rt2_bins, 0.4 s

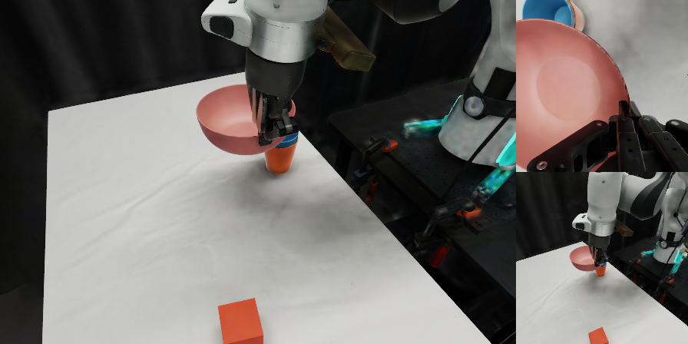R 492 -14 198, 0 -20 -98, -3 98 -20, 4. Camera 659 377 522, -27 -68 -68, -93 37 0

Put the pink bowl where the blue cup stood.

0 161 79 93 128 128 127 254
